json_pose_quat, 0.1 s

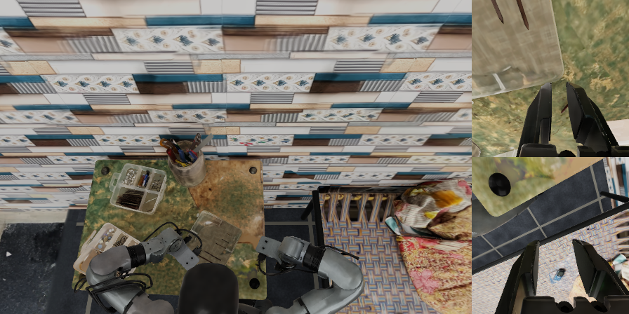R 182 -177 96, -2 0 -100, 90 -44 -2, 35. L 216 160 36, 0 1 -100, -76 66 1, 15. Camera 29 -46 1142, 44 3 -90, 4 -100 -1
{"right": {"position": [0.182, -0.177, 0.096], "rotation": [0.007, -0.848, -0.530, 0.007], "gripper": 0.035}, "left": {"position": [0.216, 0.160, 0.036], "rotation": [0.000, -0.415, 0.910, 0.004], "gripper": 0.015}}

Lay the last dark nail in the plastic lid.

{"left": {"position": [0.223, 0.178, 0.037], "rotation": [0.000, -0.364, 0.931, 0.000]}}
